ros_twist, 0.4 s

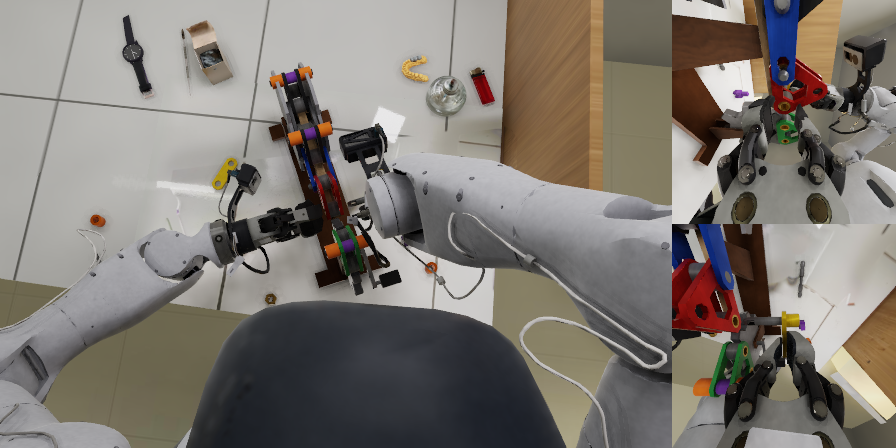R 399 -40 177, 20 8 -98, 41 -91 1, 5. L 379 72 161, 41 -91 0, -1 0 100, 26. Camera 177 14 1030, 21 2 -98, 11 -99 0

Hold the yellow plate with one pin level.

right_twist: {linear: {x: -0.005, y: 0.016, z: 0.001}, angular: {x: 0.00, y: 0.00, z: 0.00}}
right_gripper: {position: 0.000}
left_twist: {linear: {x: 0.000, y: 0.000, z: 0.000}, angular: {x: 0.00, y: 0.00, z: 0.00}}
left_gripper: {position: 0.026}
